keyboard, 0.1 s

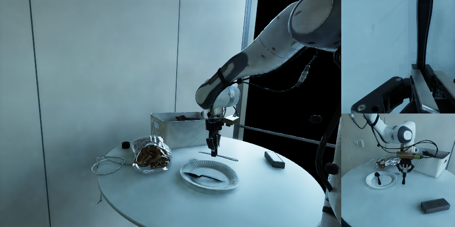R 218 307 761, 8 99 -8, -55 -2 -83, 14. Camera 343, 1 16 99, 100 -4 0

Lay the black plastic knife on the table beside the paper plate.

> f2 x14
